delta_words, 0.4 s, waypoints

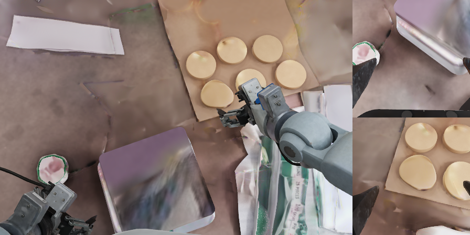R 144 1062 378, -35 77 53, 84 0 55, 101. L -213 983 113, 27 88 39, 82 0 -57, 101. Camera 1192, 0 96 30, 100 0 0

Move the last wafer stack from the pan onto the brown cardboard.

done
